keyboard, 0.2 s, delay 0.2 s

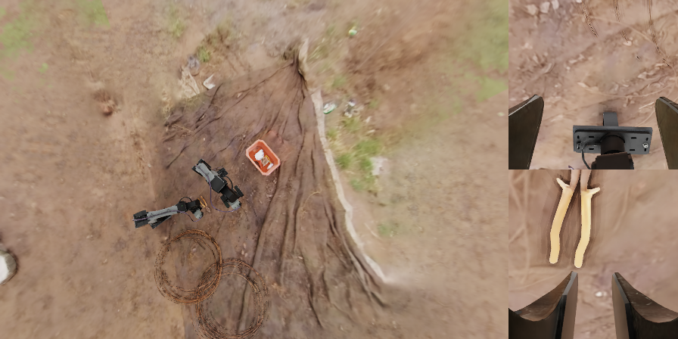R -522 1367 -67, 22 96 -16, -62 1 -78, 26. L -151 1071 19, 29 88 -38, -78 -1 -63, 87. Camera 1497, 0 98 20, 100 0 0

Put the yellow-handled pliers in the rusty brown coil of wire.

R> f1 x1
